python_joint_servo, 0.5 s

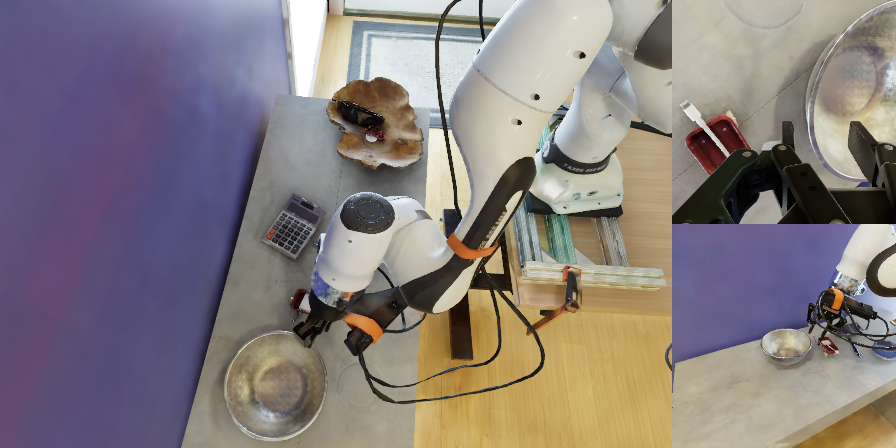R joints 35 30 4 -120 8 169 70, 519 410 127, 21 26 -94, 60 73 33, 46. Camera 470 595 937, 3 -46 -89, -100 -7 0
arm.servo_j([0.602, 0.525, 0.062, -2.094, 0.145, 2.955, 1.220])
arm.gripper.move(0.046)

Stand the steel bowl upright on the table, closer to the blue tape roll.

arm.servo_j([0.617, 0.545, 0.050, -2.078, 0.149, 2.957, 1.230])
arm.gripper.move(0.045)
